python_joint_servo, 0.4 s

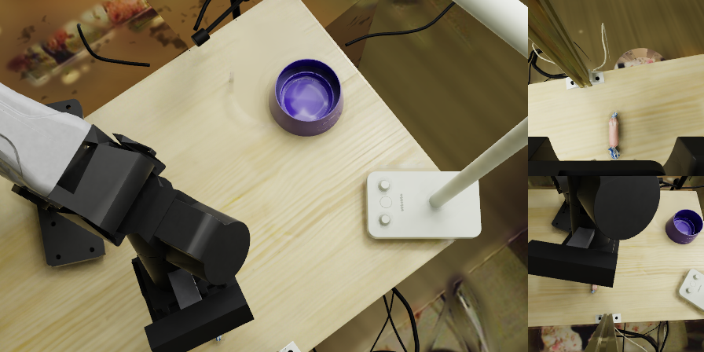R joints -41 58 31 -34 20 31, 133 -162 56, 12 -55 -83, -97 -22 1, 40. Camera 197 -228 853, 5 21 -98, 98 -21 0
arm.servo_j([-0.713, 1.015, 0.535, -0.595, 0.344, 0.540])
arm.gripper.move(0.040)

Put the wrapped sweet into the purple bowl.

arm.servo_j([-0.757, 1.123, 0.493, -0.446, 0.311, 0.484])
arm.gripper.move(0.039)
